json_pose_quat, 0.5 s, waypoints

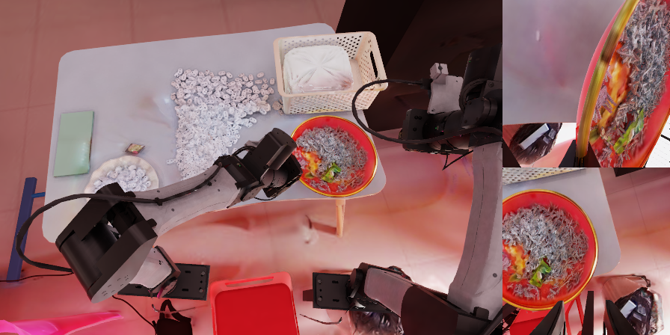R 271 -259 293, 42 5 -91, -2 -100 -6, 27. L 257 -70 102, 34 -58 -74, 39 -63 67, 3. Camera -33 24 816, 39 2 -92, 6 -100 1
{"right": {"position": [0.271, -0.259, 0.293], "rotation": [0.027, -0.976, 0.016, -0.215], "gripper": 0.027}, "left": {"position": [0.257, -0.070, 0.102], "rotation": [0.350, 0.898, 0.251, 0.089], "gripper": 0.003}}

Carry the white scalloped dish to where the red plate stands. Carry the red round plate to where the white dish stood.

{"right": {"position": [0.270, -0.277, 0.306], "rotation": [0.000, -0.973, 0.004, -0.229]}, "left": {"position": [0.287, -0.086, 0.049], "rotation": [0.353, 0.885, 0.278, 0.122], "gripper": 0.000}}
